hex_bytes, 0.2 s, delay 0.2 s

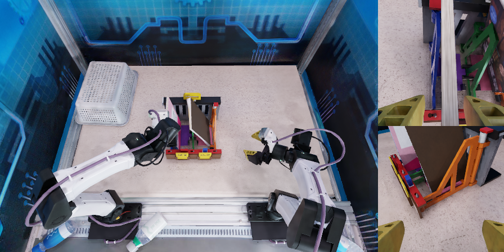R 229 820 379, -79 37 48, 52 0 85, 69. L -92 777 413, 13 71 70, 99 -16 -2, 34. Camera 970, -1 87 49, 100 1 0

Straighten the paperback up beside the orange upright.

8008008008008008003EE7FB7F87508028057F6A20
